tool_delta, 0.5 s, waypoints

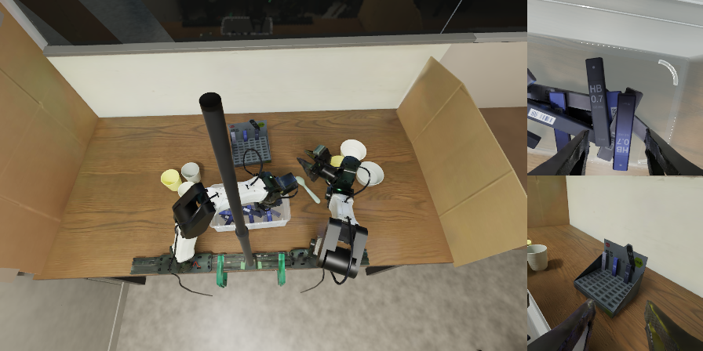R 147 773 505, -73 9 67, 66 -11 74, 39. L 6 926 383, -8 96 25, 97 1 25, 45. Camera 1007, 0 88 48, 100 0 0

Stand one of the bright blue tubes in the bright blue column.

R500500501500500500499 L510518511495511506499
